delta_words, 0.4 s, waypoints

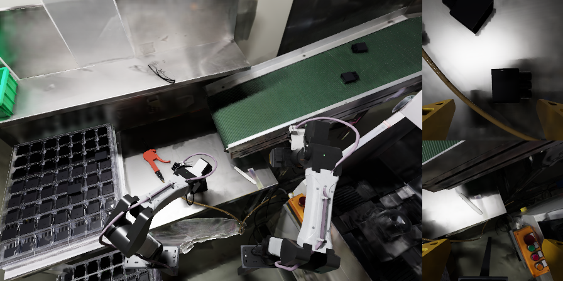R 295 667 393, 1 87 50, 100 -2 2, 94. L -72 910 386, -10 93 35, 98 2 22, 84. Camera 983, 2 82 57, 100 -2 0

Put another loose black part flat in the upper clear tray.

R right 0 L right 24 up 7 tipaway 2 ccw 2 tipleft 1 open 1
